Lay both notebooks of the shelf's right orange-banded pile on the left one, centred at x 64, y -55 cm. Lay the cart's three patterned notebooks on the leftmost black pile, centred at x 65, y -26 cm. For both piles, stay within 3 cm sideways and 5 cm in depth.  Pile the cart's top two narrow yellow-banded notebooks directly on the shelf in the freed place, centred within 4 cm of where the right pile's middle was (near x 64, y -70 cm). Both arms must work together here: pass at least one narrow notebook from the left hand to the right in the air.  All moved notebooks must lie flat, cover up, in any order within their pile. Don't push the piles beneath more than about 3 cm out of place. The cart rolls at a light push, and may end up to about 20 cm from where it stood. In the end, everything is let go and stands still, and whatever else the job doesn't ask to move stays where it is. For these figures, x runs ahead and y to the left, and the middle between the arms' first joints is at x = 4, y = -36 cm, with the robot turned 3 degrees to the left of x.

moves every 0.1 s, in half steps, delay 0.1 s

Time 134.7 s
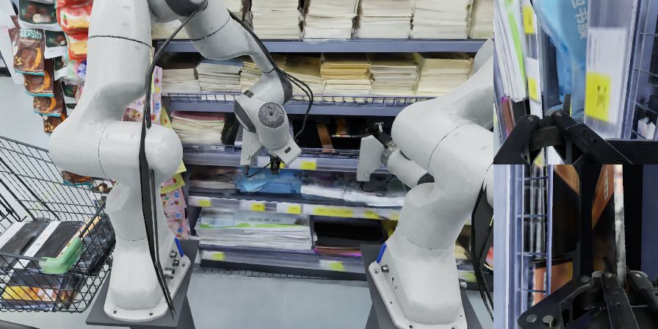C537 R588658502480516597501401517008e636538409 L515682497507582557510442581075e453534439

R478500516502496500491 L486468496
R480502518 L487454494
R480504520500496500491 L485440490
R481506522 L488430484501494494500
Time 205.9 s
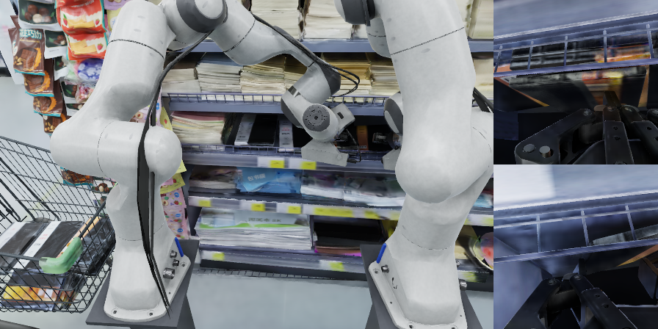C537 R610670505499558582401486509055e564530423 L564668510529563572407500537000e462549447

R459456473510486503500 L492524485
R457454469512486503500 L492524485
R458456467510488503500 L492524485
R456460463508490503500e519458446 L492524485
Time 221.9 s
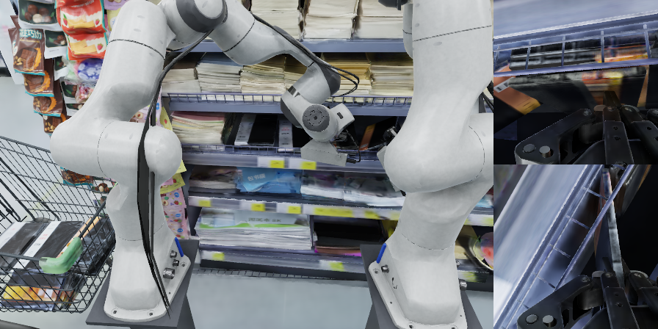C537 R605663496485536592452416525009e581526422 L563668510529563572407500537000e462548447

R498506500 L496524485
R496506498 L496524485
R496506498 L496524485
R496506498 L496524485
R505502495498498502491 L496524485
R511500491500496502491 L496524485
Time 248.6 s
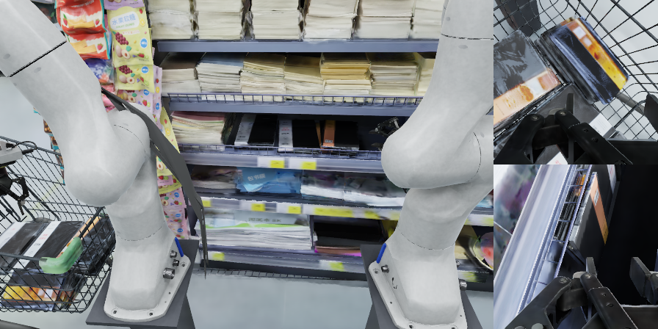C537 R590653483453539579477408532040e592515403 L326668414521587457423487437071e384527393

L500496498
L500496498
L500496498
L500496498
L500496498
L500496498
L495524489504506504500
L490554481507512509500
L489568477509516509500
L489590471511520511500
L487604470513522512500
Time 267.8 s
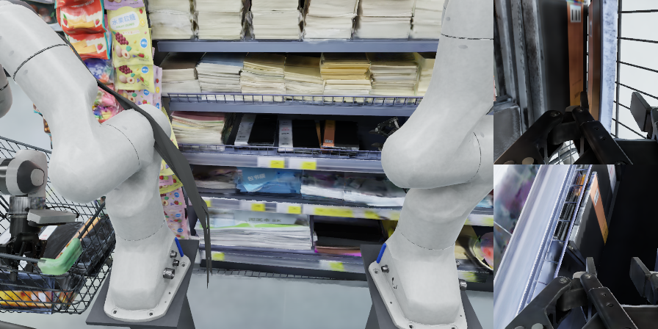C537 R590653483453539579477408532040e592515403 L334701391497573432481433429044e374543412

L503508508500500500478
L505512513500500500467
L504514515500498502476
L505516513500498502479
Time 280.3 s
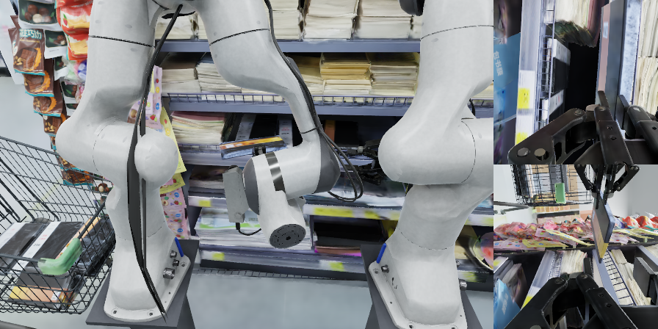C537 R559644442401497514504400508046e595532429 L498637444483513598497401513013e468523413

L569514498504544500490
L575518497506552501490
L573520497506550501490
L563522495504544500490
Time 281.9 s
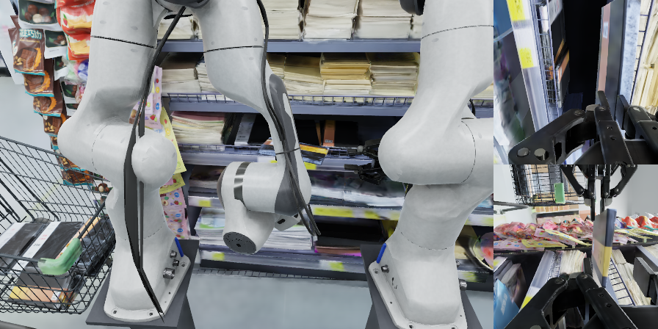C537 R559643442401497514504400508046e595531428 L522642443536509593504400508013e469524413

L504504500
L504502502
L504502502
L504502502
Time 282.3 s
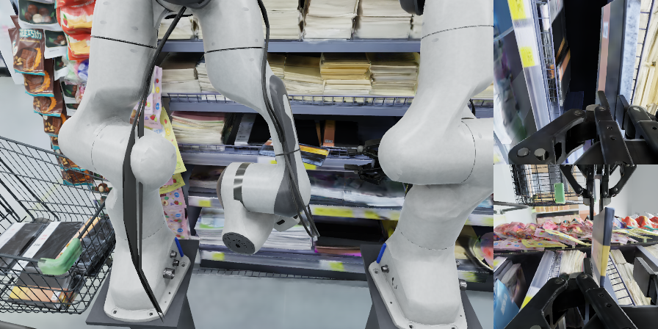C537 R559643442401497514504400508046e595531428 L522642443536509593504400508013e470524413

hold
hold
hold
hold
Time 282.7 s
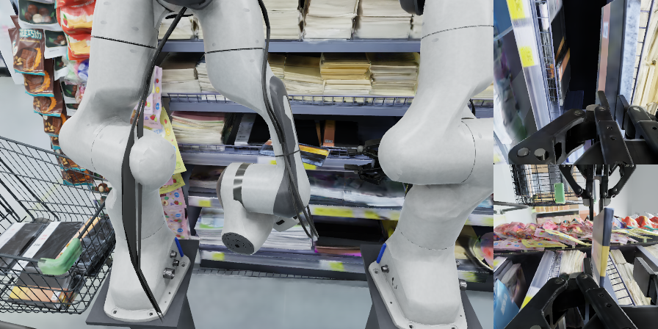C537 R559643442401497514504400508046e595531428 L523642443537509592505400507013e470524412

hold
hold
hold
hold
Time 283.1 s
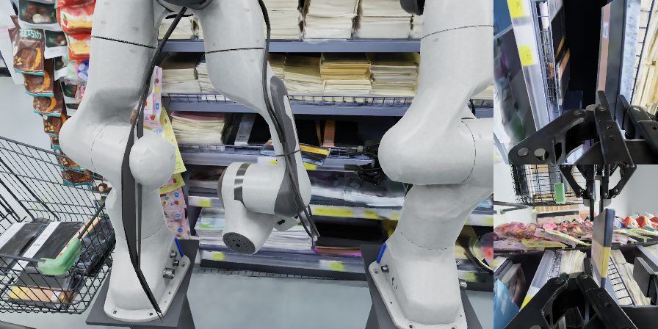C537 R559643442401497514504400508046e595531428 L523642443537509593504400508013e470524412

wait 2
R471498507
R448496514
R442496515
R433498518
R435498519
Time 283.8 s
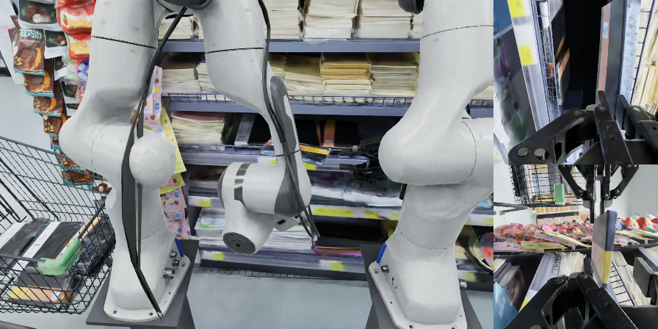C537 R555643443401497513504400508046e594530428 L523642443537509593503400508013e470524412

R448498516
R454500515
R460500513
R464500514
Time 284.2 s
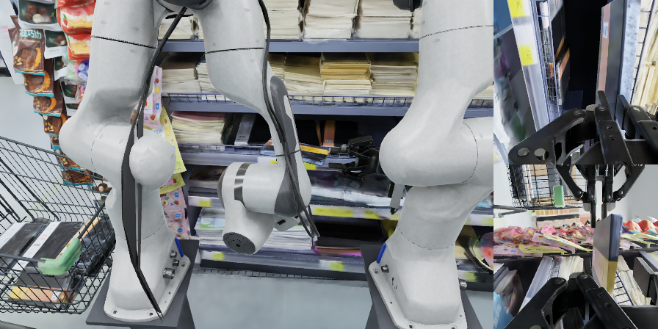C537 R548643444401497512504400508046e591529426 L523642443537509593503400508013e470524412

R470500513
R472500513
R472502513
R470502513
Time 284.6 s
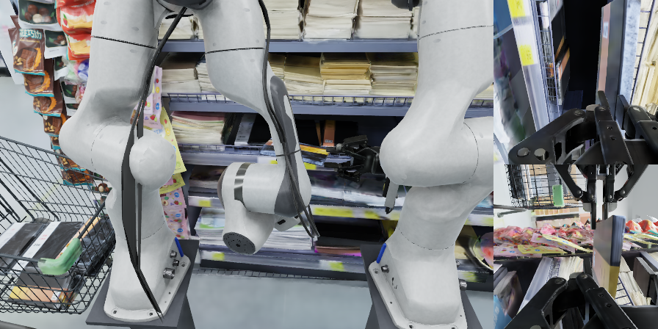C537 R545642444401497512504400508046e589528426 L523642443537509593503400508013e470524412

R468502512
R471502511
R477502509
R483502510
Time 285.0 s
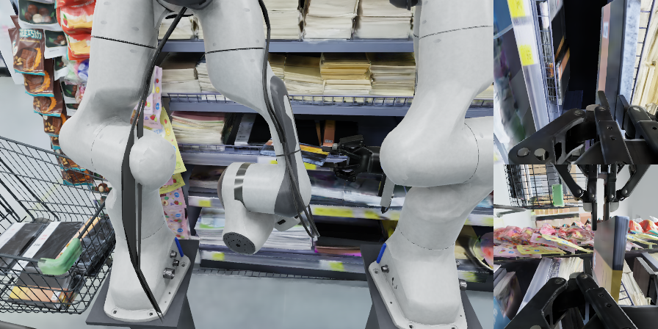C537 R542642445401497512504400508046e588528425 L523642443537509593503400508013e470524412

R487502511
R489502511
R489502507
R492502503
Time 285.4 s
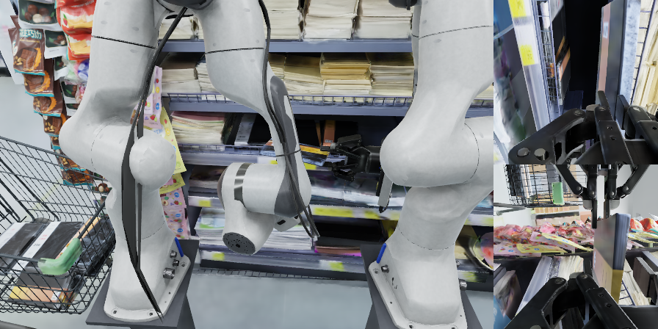C537 R541642446401497513504400508046e588528425 L523642443537509592504400508013e470524412

R496500502
hold
hold
hold
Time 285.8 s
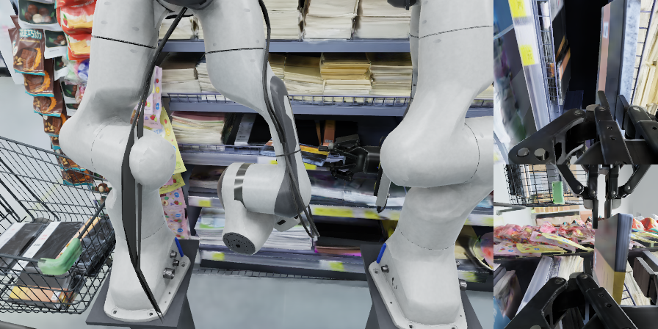C537 R540643446401498514504400508046e587528425 L523642443537509592504400508013e470524412

R502500500500502500460
R502500500500502500460
R502500500500500500460
R502500500500500500466
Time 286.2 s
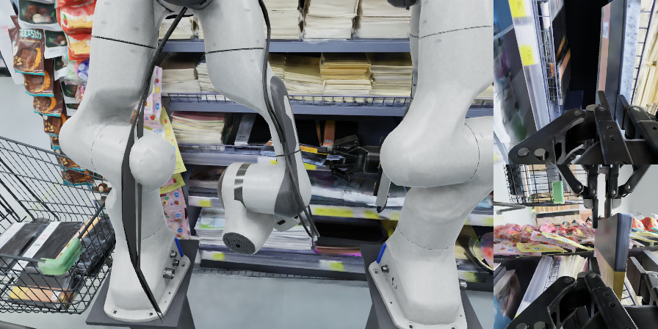C537 R540643446401498514504400508028e587528425 L523642443537509593504400508013e470524412

R502500500500500500476
R500498500500500500485
R500494500500500502490
R500494500500500502490
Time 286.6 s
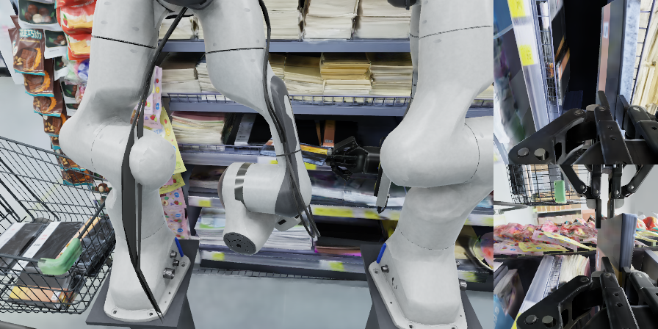C537 R540643446401498514503400508010e587528425 L523642443537508593503400508013e470524412

R500494500500500502490
R500494500
R500494500
R500494500
R500494500
R500494500
R500494500
R500494500
R500494500
R500496500
R500496500
R500496500
R500496500
R500496498
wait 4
L498504500500500500531
L498504500498500500531
L498504500498500500531
R502506500 L502502500498500500522
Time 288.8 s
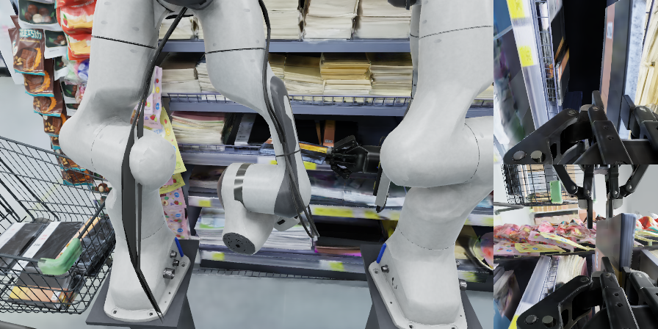C537 R540642446401496514505400508010e587528425 L522642443537508593504400508027e470524413

R504510500 L504500500500500498513
R506512501 L506496503
R504514500 L506494503
R504514498 L505492505
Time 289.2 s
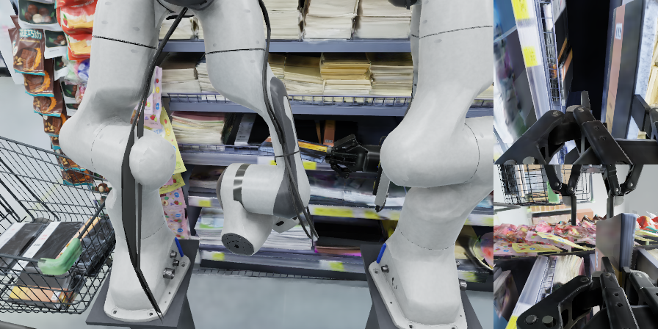C537 R540641446401496515506400508010e587527425 L522643442537510592504400509044e471525413

R502512498 L505492505
R502510498 L505492505
R500506500 L506492503
L504494502
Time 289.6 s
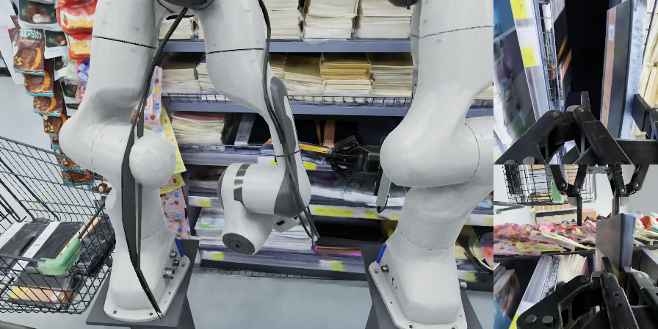C537 R540642446401497515504400508010e587527425 L522643443536509593504400508044e471525413

hold
hold
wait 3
L493498477500502500504
L483496454
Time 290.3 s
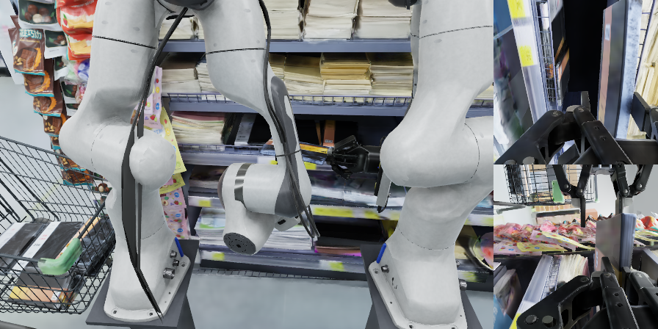C537 R540642446401498514503400508010e587527425 L523642443537508593503400508045e471525413

R528504505500502498490 L472496446500498502508
R557506509 L462496443500492502505
R577508515500506498490 L459496453500490502500
R594510523500516496490 L445498471498480500500
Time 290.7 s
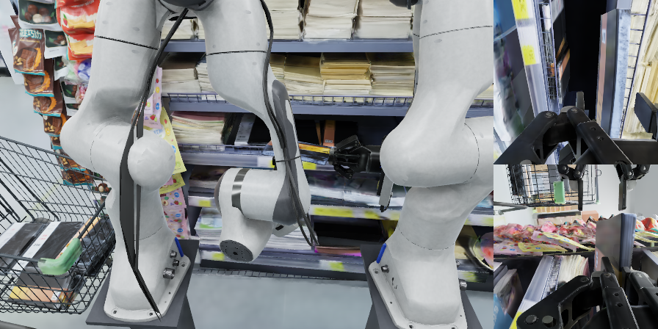C537 R543643446401499514502400507010e588527425 L520641438535508593503400508053e472525411

R598512526498526496490 L431500486498470500500
R590512525499536492490 L415504502496458500500
R580510524499544490490 L410506509496450502500
R570510522499550488490 L408506515494444501506
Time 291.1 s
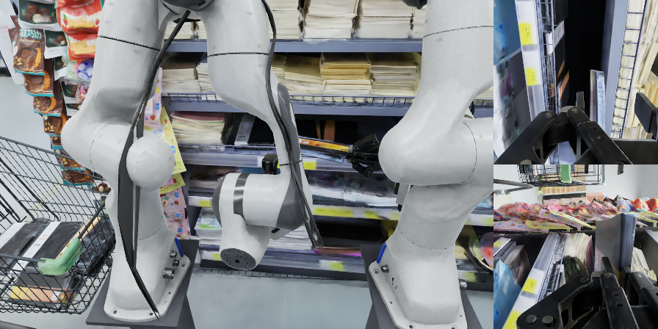C537 R555644450403502523499400507010e593527424 L512641436525508597501400508053e473525411

R563506526502554486490 L407508517492442499506
R561500527504558484490 L407508519492440499506
R563496530506560485490 L405508521492438499500
R567496532506560487490 L405508519492438499500
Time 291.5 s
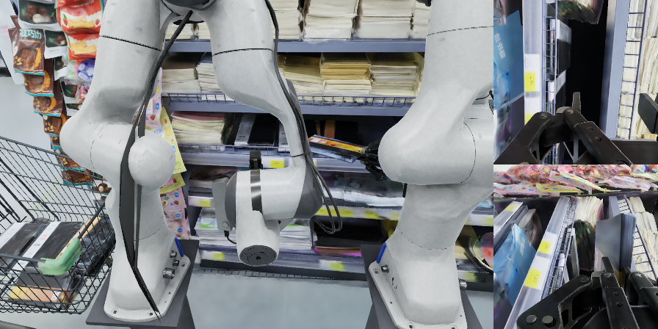C537 R567647454411510545493401510010e597525420 L497641441495510599498401510061e473527414

R569496532507562489490 L405508519492438499500
R572500535507562493490 L405510517492440499500
R576504535507562495490 L405510517492438499500
R580508536504562496490 L403512517492438497507
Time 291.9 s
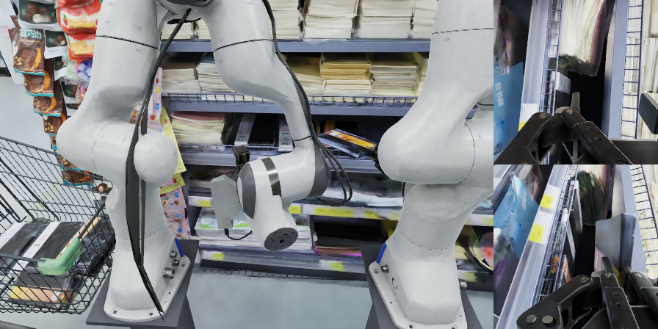C537 R577647459427513567492401511010e599522415 L483641445467511594495401510061e470527418

R583508534506562497490 L403514517490438497507
R583508534506560497490 L404514513491438495506
R583512532506560497490 L406512511491438495500
R581516532506558497490e502524534 L405504503493438493500
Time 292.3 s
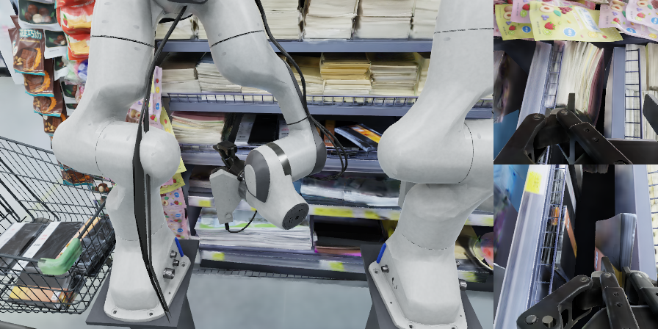C537 R588648465449513585495401512010e601523415 L469642449442513581492401510069e464527423

R579520532504558496490 L404496495493438491500
R572524535500552498490 L405486487495440489500
R566528540496546500490 L405476483495442489500
R549520530496532500490 L433478484497458492500
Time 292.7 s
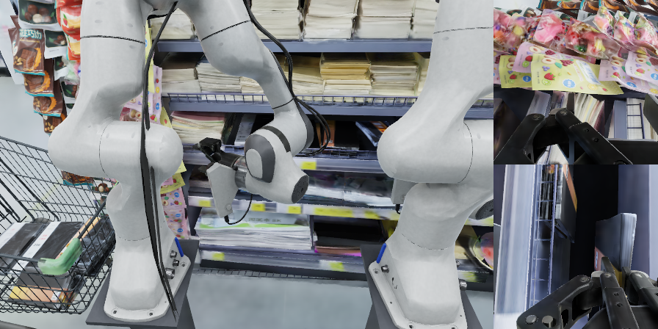C537 R598650471470512595498401511010e600524418 L455642449423515562488401510069e458526425

R544522539492528501490 L436474482497460492500
R542528551488524503490 L430472478495460493500
R535524546490520503490 L442476479495468493500
R522512535494512501490 L432474482495466493500
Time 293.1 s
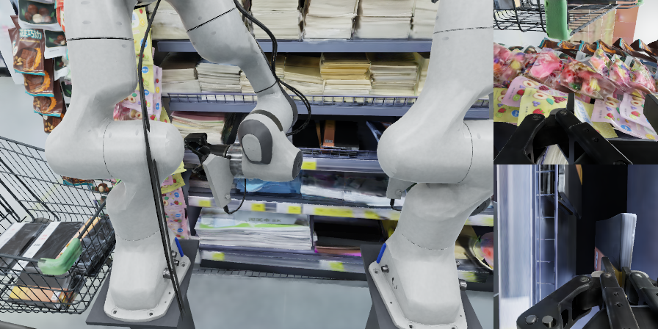C537 R604653476483514598501401515010e599525419 L444639448411518542483402505069e451521421

R512508518496508500490 L424472481495462493500
R509506505496508498490 L438476481495470493500
R508506501496508498490 L432474482495466493500
R506504501498506498490 L426472481495462493500e507470386
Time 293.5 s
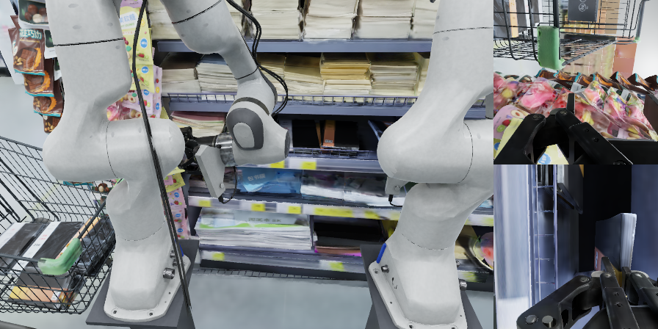C537 R606654481486516598503401516010e598525419 L432636445405520522480402502069e448516410

R506504501498506498490e505496493 L440476483497470494500
R504502498e507496493 L433476484497464494500
R502502498 L430476482497462492500
R506498497 L446482483497468492500e510490433
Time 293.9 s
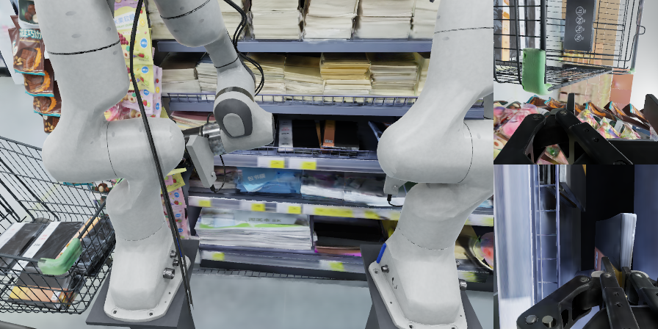C537 R606655481487517598503402517010e598524419 L422632443402521504479402499069e447513401

R509498495 L436488482497468488500e513490425
R507498495 L426488479498468486500
R502498496 L434490480497472488500
R496498496 L426492479500476484500
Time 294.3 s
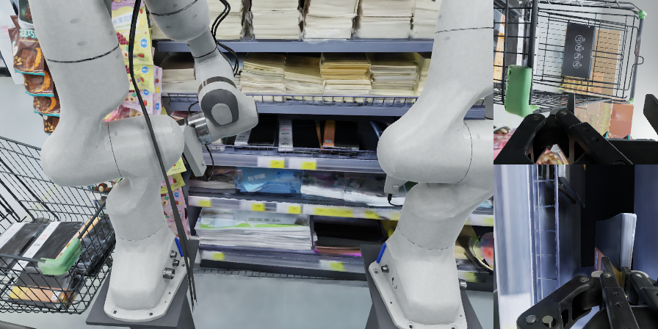C537 R607654481489517598504402517010e598524419 L412629441404524487477403495069e447512395

R494500497 L422498479502480482500
R494500497 L416502476502482480500
L410504475505484478500
Re511498493 L408504477507486477500
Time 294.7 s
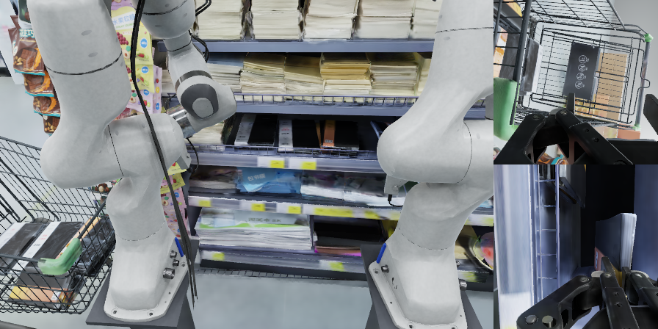C537 R607654481489517598503402517010e599524418 L400629439408530475472405490069e448511387

Re511498493 L404506481507490477500
L425502487506496481500
L425504487506496483500
L423506487506496481500
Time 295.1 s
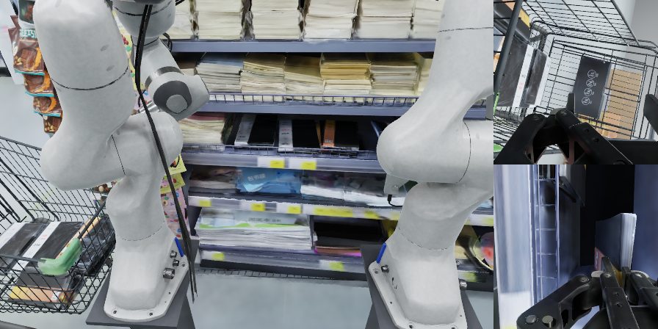C537 R607654481490517598502401517010e600524418 L387630435413539469464408484069e450511380

R496500500 L413508486507494479500
L429508488506496481500
L427508487506496481500
L425510489506496481500
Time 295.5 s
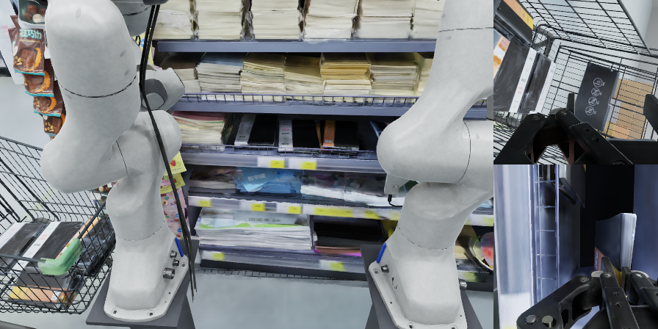C537 R607654481489517598502401517010e600524418 L375631433419547466458412479069e451511377

L417510488507494479500
L433510490506496481500
L430508494506496481500
L426506499508496481500
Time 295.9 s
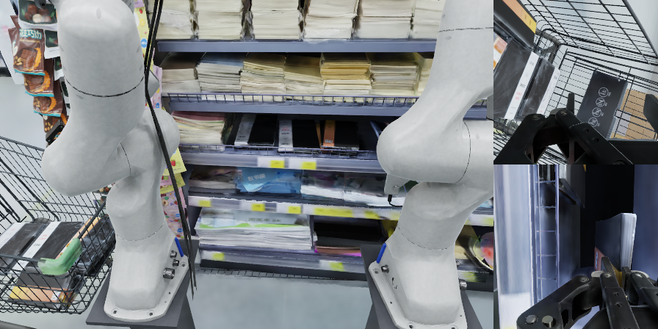C537 R607654481489517598503401517010e600524418 L365632429424553463453415474069e450511377

L417506500509494479500
L429508504506496481500
Re511498495 L435512506504496480500
Re511498493 L444514512504498482500
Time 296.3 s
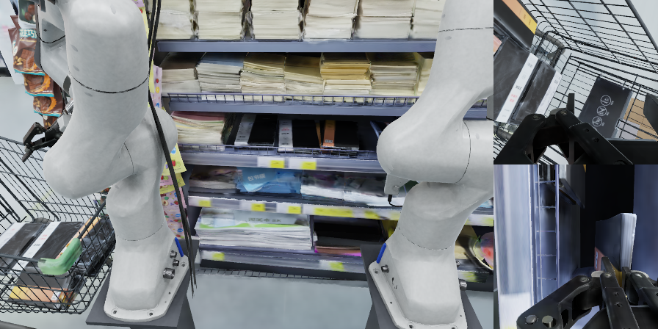C537 R607654481489517598503401517010e600524418 L354632426430560462449420468069e447511378

L448514514504500484500
L454514515504502486500
L460512515504502486500
R498500504 L466510516503502488500
